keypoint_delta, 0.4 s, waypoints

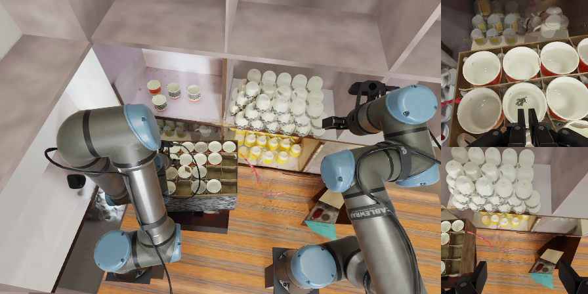R 378 648 452, 4 89 46, 100 -1 -7, 88. L -234 1093 565, 3 87 50, 100 1 -8, 8. Camera 1056, 1 86 51, 100 -1 0

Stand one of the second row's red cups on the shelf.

R500500500496500500504500500 L500511506505500499496500500
